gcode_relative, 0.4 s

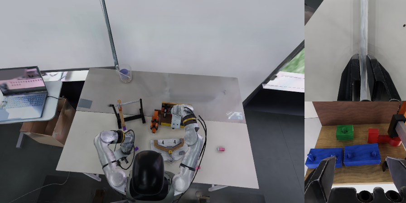R 412 -141 186, 46 -4 -89, 11 99 1, 63. L 161 175 31, -23 28 -93, 78 62 -1, 7. Camera -90 -17 1136, 51 2 -86, 4 -100 0

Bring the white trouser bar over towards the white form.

T1 G91 G1 X-0.1 Y-0.5 Z0.5 A0.0 B0.0 C0.0 S62.0
T2 G91 G1 X-2.9 Y-23.0 Z-0.7 A0.0 B0.1 C-6.8 S0.0
